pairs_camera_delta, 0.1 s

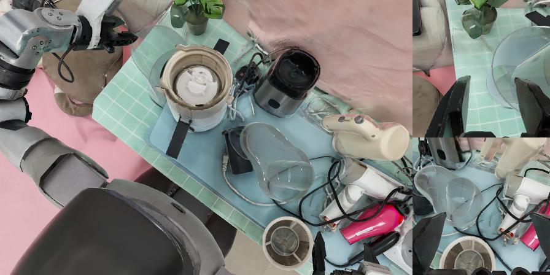R 241 187 519, 18 -67 72, 97 24 -2, 80. L -163 -220 602, 49 -29 82, 69 71 -16, 40. Camera 765, 0 -19 -98

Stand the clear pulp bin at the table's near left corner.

L: position x=+7 y=-4 z=+2 rotation rx=+0.0 ry=-0.6 rz=-0.5
